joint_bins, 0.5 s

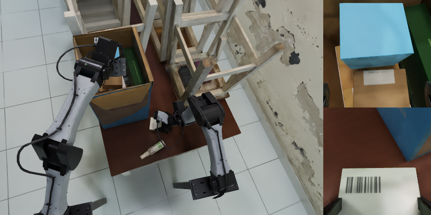R joints 9 152 62 20 -43 -56, 368 -139 20, 17 72 -68, 96 -27 -5, 69. L joints -28 136 141 -60 -14 -18, 534 64 396, 61 -6 -79, -11 -99 -1, 97. Camera 61 13 1082, 35 -17 -92, -19 -97 11

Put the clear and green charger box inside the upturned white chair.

129 113 112 131 128 131 167 128 129 130 126 128 128 255
